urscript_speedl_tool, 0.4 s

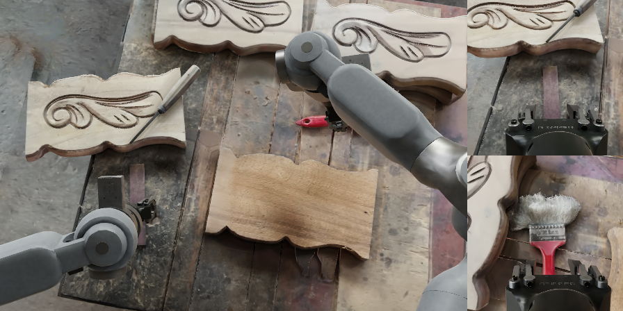R 231 1146 457, 34 94 1, 4 0 -100, 55. L -201 1152 275, -2 91 42, 100 0 4, 55. Camera 1183, 0 95 31, 100 0 0

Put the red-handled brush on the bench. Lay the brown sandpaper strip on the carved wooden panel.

speedl(in_tool([-0.009, -0.007, 0.021, 0.02, 0.00, -0.05]), a=5) # right
rq_move(118) # right
speedl(in_tool([-0.007, 0.002, 0.019, 0.00, 0.00, 0.00]), a=5) # left
rq_move(119) # left
